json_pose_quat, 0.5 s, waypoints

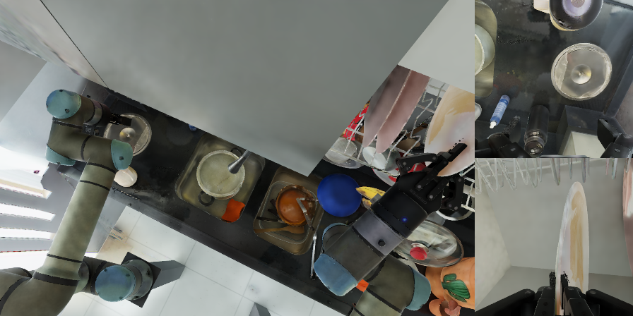R 576 -300 854, 88 -30 36, 27 95 13, 6. L 493 553 336, 29 6 -96, -21 98 0, 87. Camera 261 -32 1358, 27 13 -95, 43 -90 0
{"right": {"position": [0.576, -0.300, 0.854], "rotation": [0.822, 0.133, 0.548, -0.077], "gripper": 0.006}, "left": {"position": [0.493, 0.553, 0.336], "rotation": [0.148, -0.106, 0.983, 0.016], "gripper": 0.087}}

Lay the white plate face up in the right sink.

{"right": {"position": [0.444, -0.296, 0.828], "rotation": [0.918, 0.182, 0.354, -0.011], "gripper": 0.000}}
